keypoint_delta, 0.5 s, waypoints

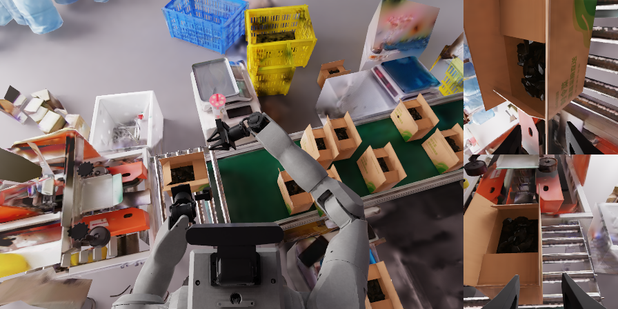R -92 1038 596, -88 43 -20, -20 5 98, 35. L -194 1059 408, -18 73 66, 15 68 -72, 36. Camera 1418, -1 88 47, 100 1 0

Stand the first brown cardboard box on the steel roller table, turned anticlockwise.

R499499498502498495500499504 L503499499499505493499499501
